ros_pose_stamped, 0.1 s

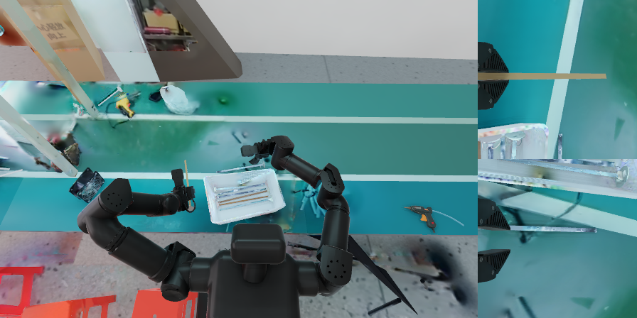R 625 -17 119, 22 30 -93, 94 19 28, 27. L 410 299 147, 43 10 -90, 22 -98 0, 9. Camera -83 43 1318, 51 1 -86, 1 -100 0
right_pose: {position: {x: 0.6251, y: -0.0168, z: 0.1193}, orientation: {x: -0.608, y: -0.771, z: -0.189, w: 0.007}}
right_gripper: {position: 0.0267}
left_pose: {position: {x: 0.4104, y: 0.2994, z: 0.1469}, orientation: {x: -0.968, y: -0.106, z: -0.226, w: 0.026}}
left_gripper: {position: 0.0093}

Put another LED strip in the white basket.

right_pose: {position: {x: 0.6279, y: -0.0213, z: 0.1130}, orientation: {x: -0.613, y: -0.768, z: -0.188, w: 0.008}}
right_gripper: {position: 0.0284}
left_pose: {position: {x: 0.4103, y: 0.2995, z: 0.1468}, orientation: {x: -0.968, y: -0.107, z: -0.226, w: 0.026}}
left_gripper: {position: 0.0000}
